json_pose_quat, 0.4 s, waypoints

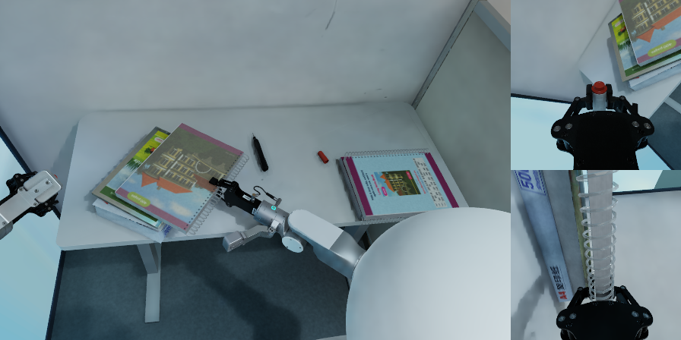R 576 171 99, 58 81 4, -1 -5 100, 19. L 474 506 283, 86 -27 -43, -50 -58 -64, 18. Camera 5 199 920, 59 -14 -79, -11 -99 9
{"right": {"position": [0.576, 0.171, 0.099], "rotation": [0.214, 0.220, 0.656, 0.689], "gripper": 0.019}, "left": {"position": [0.474, 0.506, 0.283], "rotation": [0.128, -0.722, 0.439, -0.520], "gripper": 0.018}}

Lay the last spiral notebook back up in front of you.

{"right": {"position": [0.553, 0.134, 0.235], "rotation": [0.233, 0.233, 0.483, 0.811], "gripper": 0.000}, "left": {"rotation": [0.128, -0.722, 0.438, -0.520], "gripper": 0.000}}
